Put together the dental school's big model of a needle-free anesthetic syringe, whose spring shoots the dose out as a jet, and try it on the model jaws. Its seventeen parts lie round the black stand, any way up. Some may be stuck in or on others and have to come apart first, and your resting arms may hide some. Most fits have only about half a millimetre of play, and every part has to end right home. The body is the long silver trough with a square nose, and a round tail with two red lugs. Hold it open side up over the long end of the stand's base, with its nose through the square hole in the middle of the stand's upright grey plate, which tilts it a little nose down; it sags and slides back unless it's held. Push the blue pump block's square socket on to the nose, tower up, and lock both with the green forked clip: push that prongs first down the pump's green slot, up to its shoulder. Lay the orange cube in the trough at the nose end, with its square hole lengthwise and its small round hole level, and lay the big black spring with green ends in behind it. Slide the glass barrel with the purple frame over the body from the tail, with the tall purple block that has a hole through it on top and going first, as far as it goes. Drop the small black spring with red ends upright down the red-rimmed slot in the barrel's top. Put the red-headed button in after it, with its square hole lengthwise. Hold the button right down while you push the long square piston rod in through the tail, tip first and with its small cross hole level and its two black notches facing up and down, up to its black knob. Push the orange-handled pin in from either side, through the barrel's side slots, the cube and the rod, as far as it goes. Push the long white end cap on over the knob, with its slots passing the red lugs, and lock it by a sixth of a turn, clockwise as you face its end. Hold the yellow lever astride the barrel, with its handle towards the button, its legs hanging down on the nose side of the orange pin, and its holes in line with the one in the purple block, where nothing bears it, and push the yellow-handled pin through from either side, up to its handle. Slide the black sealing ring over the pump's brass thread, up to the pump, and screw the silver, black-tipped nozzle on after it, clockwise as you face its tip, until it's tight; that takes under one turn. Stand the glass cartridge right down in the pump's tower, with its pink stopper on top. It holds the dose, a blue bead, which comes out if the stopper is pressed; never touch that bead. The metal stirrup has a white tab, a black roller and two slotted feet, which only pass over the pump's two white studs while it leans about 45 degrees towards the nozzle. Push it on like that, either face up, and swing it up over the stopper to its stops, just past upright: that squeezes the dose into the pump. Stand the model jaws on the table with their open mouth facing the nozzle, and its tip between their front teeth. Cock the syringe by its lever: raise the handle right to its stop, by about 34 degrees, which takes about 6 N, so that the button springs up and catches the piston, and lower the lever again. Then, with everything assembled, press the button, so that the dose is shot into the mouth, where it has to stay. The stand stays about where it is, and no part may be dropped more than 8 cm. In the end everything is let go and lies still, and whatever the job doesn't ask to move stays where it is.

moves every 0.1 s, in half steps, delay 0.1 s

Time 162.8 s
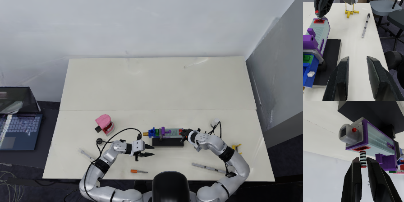C563 R536751334456575550430506429008e588717284 L504748308593538500501497400023e440721268

R497494508
R499494507
R499494507
R499494507
R499494507
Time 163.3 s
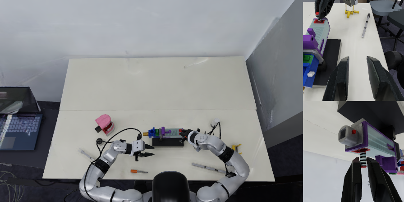C563 R536751334456575550430507429008e588718284 L504748308593538500501497400023e440721268

R500496506
R500496504
hold
hold
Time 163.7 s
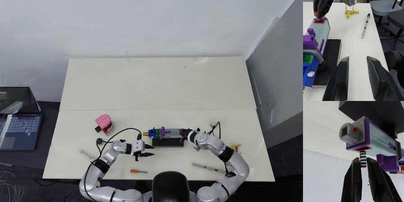C563 R536750334456574551430508429008e588718284 L504748308593538500501497400023e440721268

hold
hold
R500502500
R502502504501502502492
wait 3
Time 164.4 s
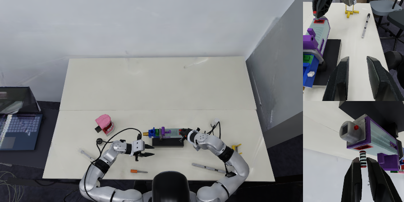C563 R535750335456573552430508429008e588718284 L504748308593538500501497400023e440721268

hold
hold
hold
hold
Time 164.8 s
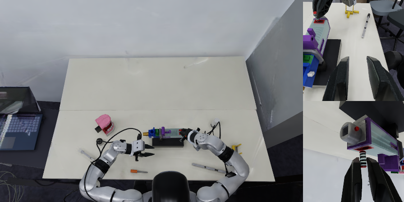C563 R536750335456573552430508429008e588718284 L504748308593538500501497400023e440721268

hold
R502500499
R503502497497500499492
R502502499
R501502502500500500492
R500504500
R497504499
